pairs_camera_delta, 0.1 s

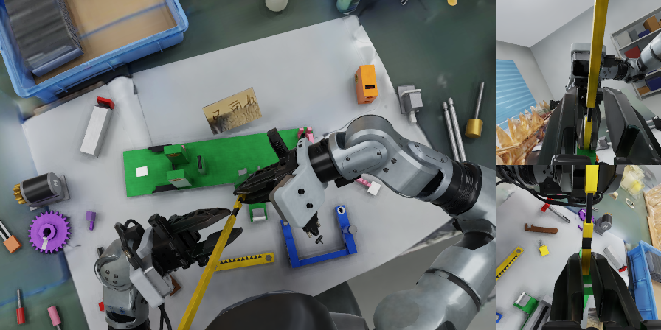R -5 37 593, -84 36 41, -50 -81 -31, 7. L -22 70 538, 85 -35 -40, 48 82 31, 21. Camera 824, 0 -18 -98

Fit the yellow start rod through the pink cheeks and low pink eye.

R: position x=+0 y=+0 z=+0 rotation rx=+0.1 ry=+0.0 rz=+0.0 grip=-7 | L: position x=+4 y=-1 z=-1 rotation rx=+0.0 ry=-0.1 rz=-0.1 grip=-1
